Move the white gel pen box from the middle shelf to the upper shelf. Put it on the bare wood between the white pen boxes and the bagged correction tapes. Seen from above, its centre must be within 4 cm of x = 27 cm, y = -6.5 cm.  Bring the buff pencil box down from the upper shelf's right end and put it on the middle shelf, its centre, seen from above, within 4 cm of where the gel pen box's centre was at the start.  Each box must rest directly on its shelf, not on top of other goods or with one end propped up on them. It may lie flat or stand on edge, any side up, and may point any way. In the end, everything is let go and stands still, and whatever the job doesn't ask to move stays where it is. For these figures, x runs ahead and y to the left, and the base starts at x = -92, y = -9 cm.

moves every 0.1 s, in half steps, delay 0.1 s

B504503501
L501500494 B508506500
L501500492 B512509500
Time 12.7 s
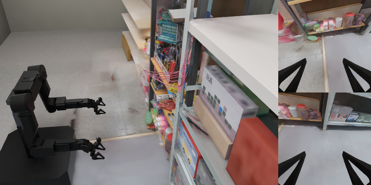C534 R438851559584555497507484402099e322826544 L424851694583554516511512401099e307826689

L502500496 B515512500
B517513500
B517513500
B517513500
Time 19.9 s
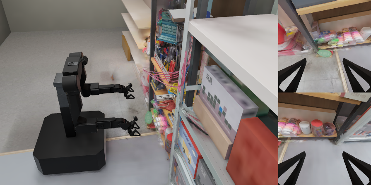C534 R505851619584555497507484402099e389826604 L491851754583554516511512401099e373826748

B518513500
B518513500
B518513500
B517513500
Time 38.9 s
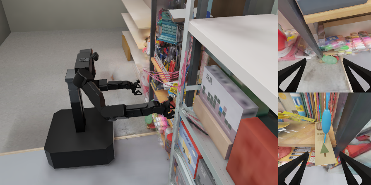C534 R567766578589541519522498402082e448761571 L509851770583554516511512401099e391826764

hold
R500500502500500500460
R502500502500500500460
R502500504500500500460
R500500502500500500460
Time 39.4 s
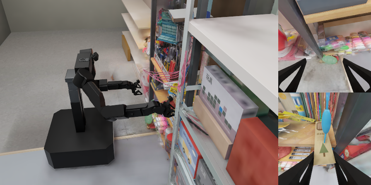C534 R567766578589541519521498402048e448761571 L509851770583554516511512401099e391826764

R500500504500500500460
R500500504500500500460
R500500504500500500460
R484488502
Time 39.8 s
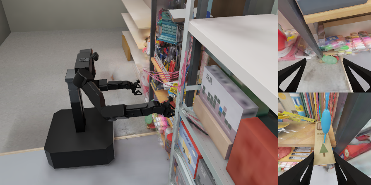C534 R567766578589541519521499402048e448761571 L509851770583554516511512401099e391826764

R467476505
R431476509
R401478502
R371480504494496495490
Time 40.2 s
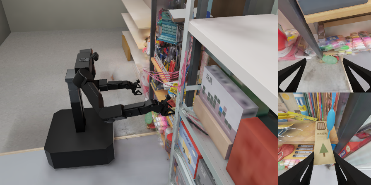C534 R558765580588543518520501402048e439762566 L508851770583554516512512401099e391826764

R357478517496494496490
R357490541494494495490
R366500564492494495490
R397528614494490497490
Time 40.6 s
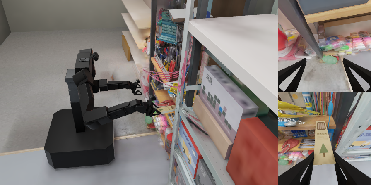C534 R532766581589542516517501401048e418762557 L509851770583554516512512401099e391826764

R425546641494488499490
R453552660498488496490
R465566661500490498490e534594538
R471578666504488502490e545604551
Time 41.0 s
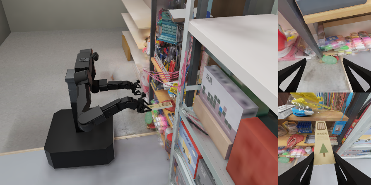C534 R522778603589543513516496401048e414769559 L509851770583554516511512401099e391826764

R475560662506490497490
R478550653504492496490
R478554655504492498490
R482552655504492498490
